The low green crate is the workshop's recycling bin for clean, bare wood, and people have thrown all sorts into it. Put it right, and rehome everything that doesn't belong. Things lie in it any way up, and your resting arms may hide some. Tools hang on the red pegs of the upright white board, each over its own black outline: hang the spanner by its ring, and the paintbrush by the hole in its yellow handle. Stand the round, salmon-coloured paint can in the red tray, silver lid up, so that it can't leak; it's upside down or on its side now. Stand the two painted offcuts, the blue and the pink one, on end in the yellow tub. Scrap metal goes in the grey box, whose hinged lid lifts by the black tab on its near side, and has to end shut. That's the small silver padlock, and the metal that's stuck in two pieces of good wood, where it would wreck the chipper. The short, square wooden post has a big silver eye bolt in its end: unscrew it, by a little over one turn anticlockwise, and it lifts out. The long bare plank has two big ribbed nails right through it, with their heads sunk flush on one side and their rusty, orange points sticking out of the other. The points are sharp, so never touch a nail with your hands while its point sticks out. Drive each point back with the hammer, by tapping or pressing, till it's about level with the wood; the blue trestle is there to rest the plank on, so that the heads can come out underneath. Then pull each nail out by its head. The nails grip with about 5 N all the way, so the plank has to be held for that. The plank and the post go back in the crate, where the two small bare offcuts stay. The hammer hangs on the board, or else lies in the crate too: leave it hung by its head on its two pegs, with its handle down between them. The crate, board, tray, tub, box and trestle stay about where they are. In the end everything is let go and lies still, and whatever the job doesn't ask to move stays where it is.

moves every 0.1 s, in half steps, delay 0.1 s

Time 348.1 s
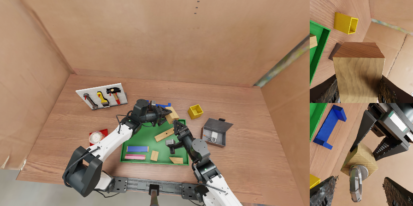C561 R527664307464526589467407514065 L519668323590537525526411537047

R498504496441534639500
R500504498439536644500
R498504496440536646500
R498506496440536646500
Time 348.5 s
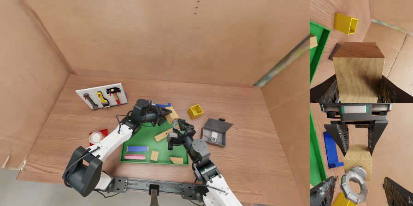C561 R527664306463526589533414539065 L519668323589537526526411537047

R500506496438536648500
R500506498438536648500
R500508498438536648500
R500508496438536648500
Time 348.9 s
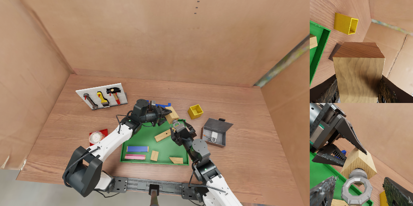C561 R526664306462524589584470544065 L519668323589537526526411537047

R498510496438536648500
R500510496438536646500
R500510498438536646500
R500510496438536646500
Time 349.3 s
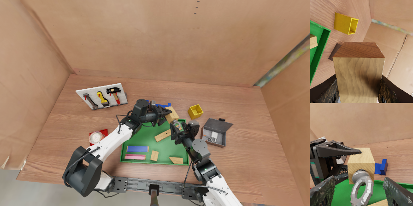C561 R526663306462523590586545525065 L519668323589537526526411537047

R500512496455526606500
R498512496471516566500
R498512496485506532500
R497514494490502515500
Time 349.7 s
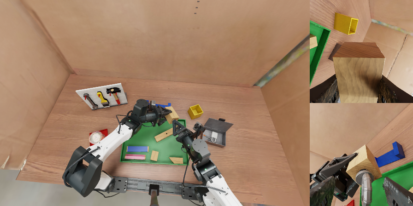C561 R526662306463522590555584502065 L519668323589537526526411537047

R497514494493500507500
R497514494
R497514494
R497516494
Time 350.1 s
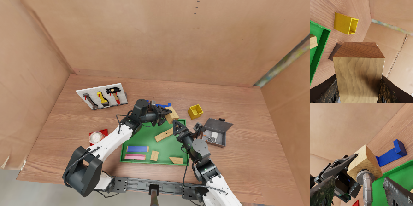C561 R526662307463521590550586500065 L519668323589537526526411537047

R497514494
R497514494
R497514494
R497514494
R497516494
R498514496
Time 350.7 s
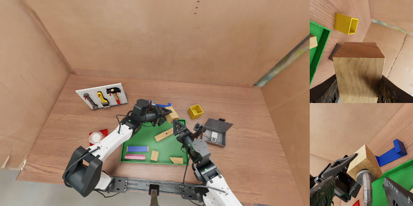C561 R526662306463521590550587500065 L519668323589537526526411537047

R498514496
R498514496
R498514496
R498514496
R498514496
R498514496
R498514496
R500514496
R500514498
R500508498
R500506498
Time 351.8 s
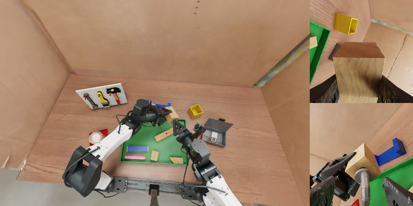C561 R526663306463522590550587499065 L519668323589537526526411537047

R500506500
R500506500500500498460
R500506500500500498460
R500506500500500498460
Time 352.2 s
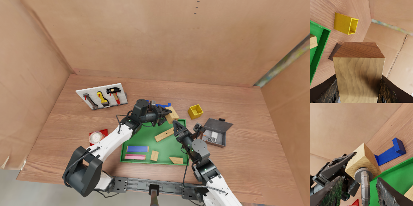C561 R526663306463522590550586499036 L519668323589537526526411537047

R500506500500500498474
R500504498500498500488
R498502500500498500490
R498502500500498500490
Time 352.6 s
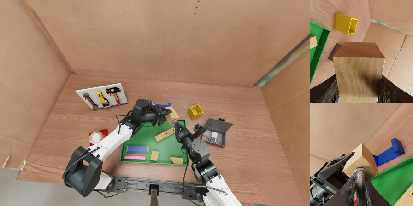C561 R526664306464523590551586499010 L519668323589536526526411537047

R498502500500498500490
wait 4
R498502498515488458490 L500500500498500504490
R498502498533478418490 L498500502495502511490
R498498500548470386490 L500496504496504515490
R502490504556466369490 L503484510502506514490
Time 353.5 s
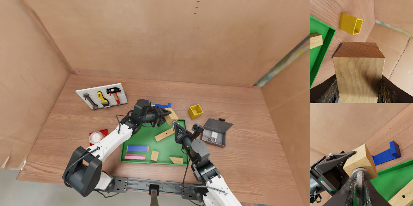C561 R526666305461524589567574509010 L518670322588542524529414542047

R505488506561466360490 L506480513503508512490
R507490505563466358490 L508482513503510512490
R507490505562466356490 L510482515503510512490
R507490505562466354490 L510482515503510512490
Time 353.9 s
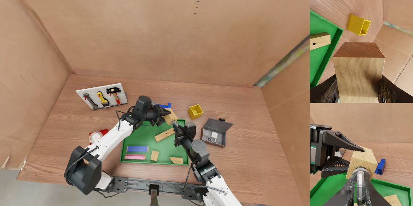C561 R525666305459525588591513539010 L518670322584551520539420545047

R509490505564466354490 L508480515505508511490
R509488507564466354490 L508480515505508511490
R511488507564468354490 L508480515506508513490
R511488509564468354490 L510480515504508514490
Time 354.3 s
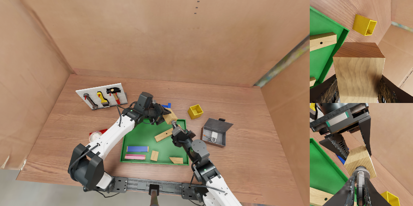C561 R525666305458527587565442549010 L517670323579559515547425547047

R511486509564470354490 L511480513505508511490
R513486509564470356490 L511482513505508511490
R515486510564470356490 L511482511504508514490
R515486510564470356490 L511484511502508514490
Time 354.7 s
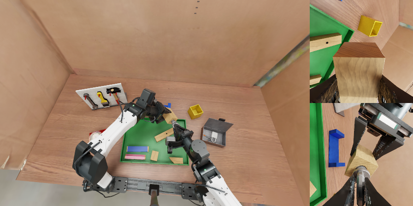C561 R525667305458528587500405530010 L517670323574566511555431548047

R513486511547482394490 L511484511505508508490
R513484509531492434490 L511486509506506501490
R513484511517502468490 L511486507506504499490
R513484511510506483490 L511488507506504499490
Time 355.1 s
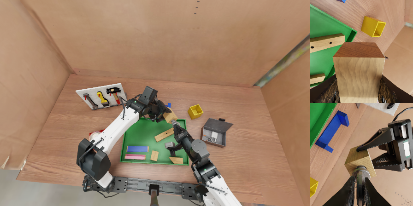C561 R525667305460528587452412506010 L518670324571570509559435547047

R513484511507508491490 L511488507506504499490
R513484511506508495490 L509488507
R513484511504508496490 L509488505
R513484511504508498490 L511488505
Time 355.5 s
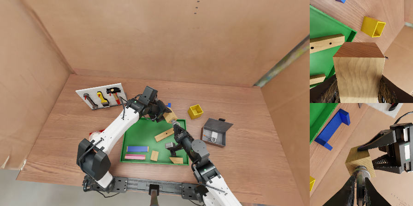C561 R525666305460528587448414504010 L518669324570570509559435547047

R513484511504508498490 L511488505
R513484509504508498490 L509488505
R511484509502508500490 L509488505
R511484509502508500490 L509488505
R511484509502508500490 L509488505
R511484509502508500490 L511488505
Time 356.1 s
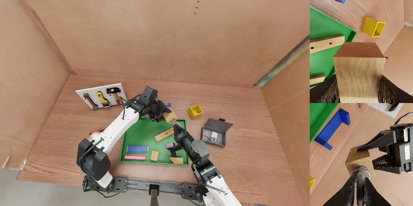C561 R525666305460528587448415503010 L518669324570570509560435547047

R511484509502508500490 L509490505
R511484509502508500490 L509490505
R509484509502508500490 L506490503
R509486507504506500490 L506492503
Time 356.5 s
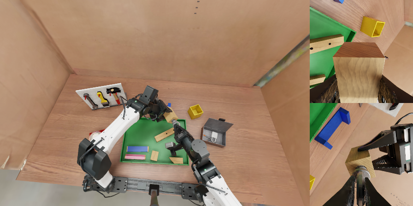C561 R526666305461528588448415504010 L518669324570570509560434545047

R509490507502506500490 L504496502
R509490507502506500490 L504496502
R507490505 L504496502
R507490505 L504496502
R509490507502506500490 L504496502
R509490507502506500490 L504496502
R507490505502506500490 L504496502
R507490505 L504496502
R510490503
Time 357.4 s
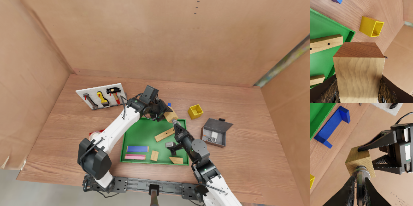C561 R526666305462528588448415504010 L519668324571570510560434545047

R512492499500506500490
R511494493
R511498489498504500490
R513502489
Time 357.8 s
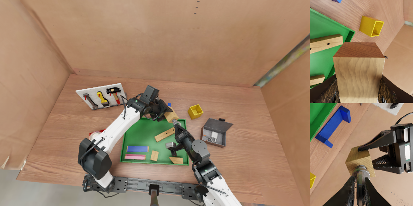C561 R527665305462528588447415505010 L519668324571570509560434545047

R511504491
R509504491
R511506487498504502490 L498504498
R513506487 L498504498
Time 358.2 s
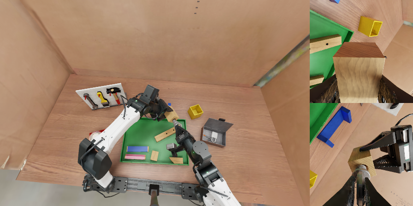C561 R527665303462529588447415505010 L519668325571570510560433544047

R512506485 L498504498
R512506485496504502490 L498504496
R513506487 L500504496
R511504487 L500504496
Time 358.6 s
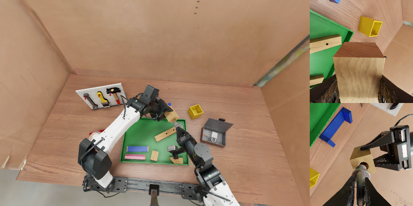C561 R528665301462529588447415506010 L519668325571570510560433544047

R510502485 L498504496
R509504489 L498504498
R509502491 L498504496
R509504493500504504490 L500504496
